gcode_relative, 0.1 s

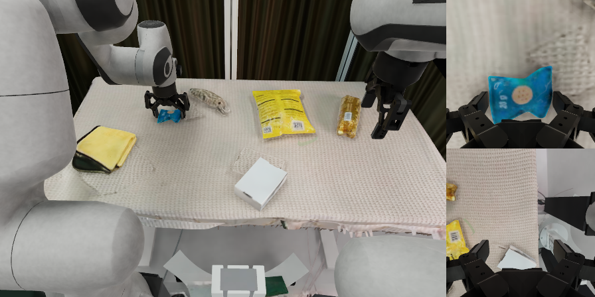R 328 -247 297, -2 -2 -100, -100 -2 2, 85. L 590 273 9, -1 0 -100, 3 -100 0, 85. Camera -118 0 699, 64 8 -76, 11 -99 -1

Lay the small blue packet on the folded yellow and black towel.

T2 G91 G1 X-0.4 Y0.0 Z-0.4 A0.0 B0.0 C0.3 S75.0
